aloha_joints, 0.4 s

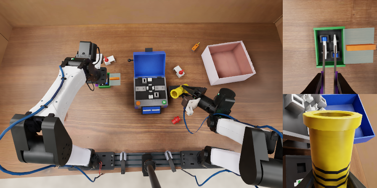R joints -10 86 14 41 -53 -81, 303 -167 94, 65 70 -30, 58 -20 79, 34. L joints -6 98 70 -47 -1 -4, 364 218 105, 27 -1 -96, -2 -100 1, 19. Camera 63 31 787, 31 -1 -95, -1 -100 0
[-0.103, 1.708, 1.230, -0.822, -0.025, -0.071, 0.20, -0.170, 1.495, 0.243, 0.719, -0.928, -1.421, 0.36]

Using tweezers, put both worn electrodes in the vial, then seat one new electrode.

[-0.086, 1.723, 1.171, -0.769, -0.039, -0.099, 0.19, -0.170, 1.495, 0.243, 0.719, -0.928, -1.421, 0.23]
